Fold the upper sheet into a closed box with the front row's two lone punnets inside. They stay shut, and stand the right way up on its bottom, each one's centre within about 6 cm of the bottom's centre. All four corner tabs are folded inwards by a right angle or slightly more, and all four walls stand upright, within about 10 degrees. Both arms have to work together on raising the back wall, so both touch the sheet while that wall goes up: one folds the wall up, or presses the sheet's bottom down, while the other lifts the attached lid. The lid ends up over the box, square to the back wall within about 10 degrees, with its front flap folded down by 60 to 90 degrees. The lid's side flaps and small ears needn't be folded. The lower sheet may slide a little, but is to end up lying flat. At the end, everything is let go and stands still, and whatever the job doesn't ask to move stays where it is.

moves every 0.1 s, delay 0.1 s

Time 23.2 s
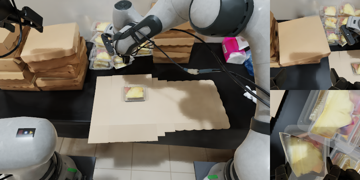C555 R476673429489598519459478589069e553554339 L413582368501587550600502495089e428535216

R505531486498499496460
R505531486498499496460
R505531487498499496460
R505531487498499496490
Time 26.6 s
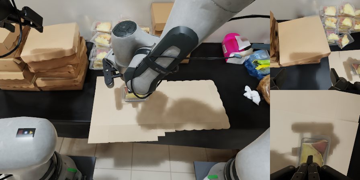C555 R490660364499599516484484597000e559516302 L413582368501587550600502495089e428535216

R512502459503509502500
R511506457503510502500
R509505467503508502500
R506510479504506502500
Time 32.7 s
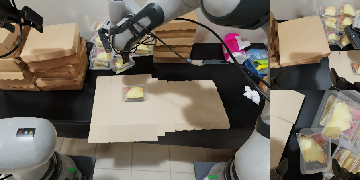C555 R477661419492598518462480590090e553540331 L413582368501587550600502495089e428535216

R498506506499496499500
R498506506499496499500
R498506506499496499500
R498504505499497499500
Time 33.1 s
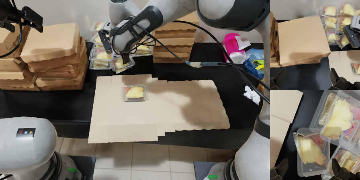C555 R477663421492598518461480590090e553543332 L413582368501587550600502495089e428535216

R498501503499497499500
R498499502499497499500
R499497501499497499500
R500497500499497499500
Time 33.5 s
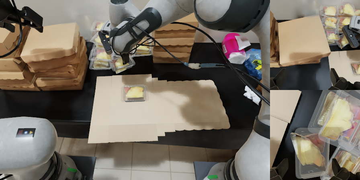C555 R476665422492598518461480590090e552544333 L413582368501587550600502495089e428535216

R501497500499497499500
R501498499
hold
R499499498
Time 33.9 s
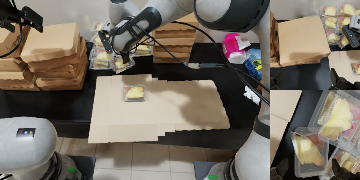C555 R477664423492598518459481589090e552544333 L413582368501587550600502495089e428535216

R499499498
R499500498
R499500498
hold
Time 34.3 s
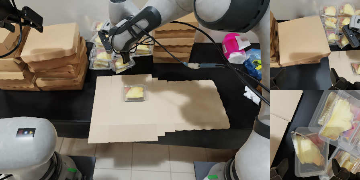C555 R477664422492598517458481589090e552544333 L413582368501587550600502495089e428535216

hold
R498507500
R496514501500502500500
R495522503
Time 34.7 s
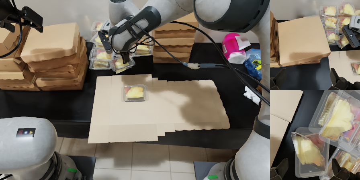C555 R477665422492598517458482589090e552545333 L413582368501587550600502495089e428535216

R495527506
R496528508
R496526509502502501500
R496519509502502502500
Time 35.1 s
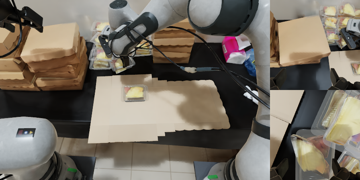C555 R476672421493599515458484589090e550548335 L413582368501587550600502495089e428535216

R496516509503502501500
R497514508503502501500
R498516506503502501500
R498516504
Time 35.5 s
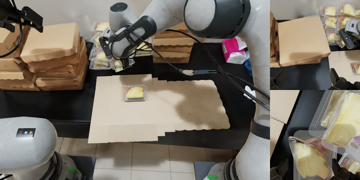C555 R475674423492598516459483589090e549551336 L413582368501587550600502495089e428535216

R499519502
R500521501
R500523500
R501524499
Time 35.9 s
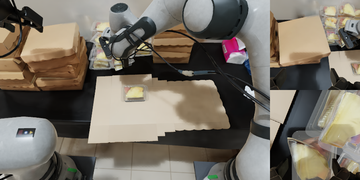C555 R475675424491598517459481589090e549552337 L413582368501587550600502495089e428535216

R501526498
R502525496
R503524495
R503524494
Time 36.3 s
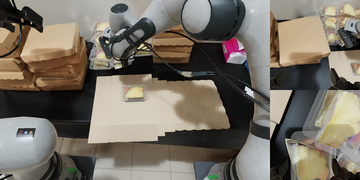C555 R474675426491598518459480589090e549553337 L413582368501587550600502495089e428535216

R504524493
R504523492
R504523492
R504523491
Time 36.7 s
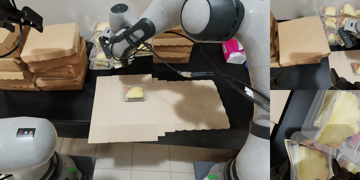C555 R474675426491598518459480589090e548553337 L413582368501587550600502495089e428535216

R504523491
R504523491
R504523491
R504523491
R504523491
R504523491
R500500500500500500500
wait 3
R501500498499500499500
R501498497499501498500
R502497496
R502496496
R502495496
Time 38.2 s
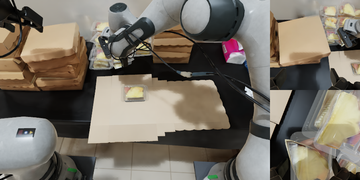C555 R474675426492598517459481589090e548553337 L413582368501587550600502495089e428535216

R503493497
R503493497
R503494497
R504494498
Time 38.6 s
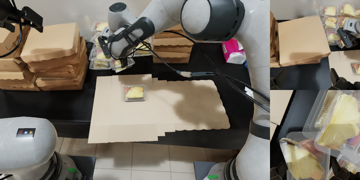C555 R473675425492598517459481589090e548553337 L413582368501587550600502495089e428535216

R504495498
R504495498
R504495498
R504495498
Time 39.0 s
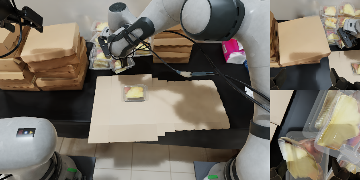C555 R473675425492598517459482589090e548553337 L413582368501587550600502495089e428535216

R504496498
R504498497
R503499497
R502500498
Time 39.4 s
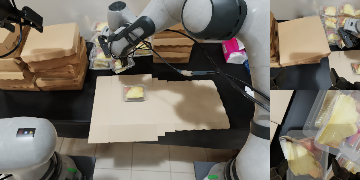C555 R474673425493598517460481590090e549552337 L413582368501587550600502495089e428535216

hold
hold
hold
hold
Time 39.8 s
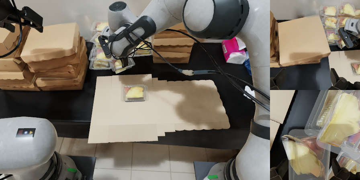C555 R475673424493598517460482590090e549551336 L413582368501587550600502495089e428535216

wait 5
R498504502
R498507503
R498511504
R497514505
R497517506
R497518507
R497517508
R497516509
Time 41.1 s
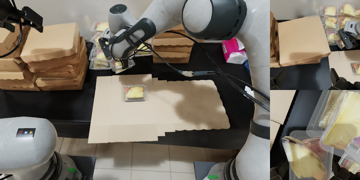C555 R475676424493598516459482590090e549553337 L413582368501587550600502495089e428535216

R497515509
R497512509
R497511509
R497510509
